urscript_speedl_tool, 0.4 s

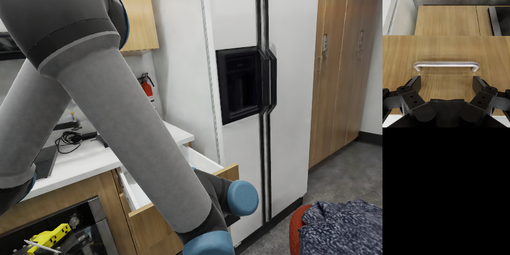R -40 460 550, -41 57 71, -86 0 -51, 81. Camera 378, -4 32 95, 99 13 0

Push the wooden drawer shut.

speedl(in_tool([-0.011, -0.001, 0.012, 0.00, 0.00, 0.00]), a=5)
rq_move(13)
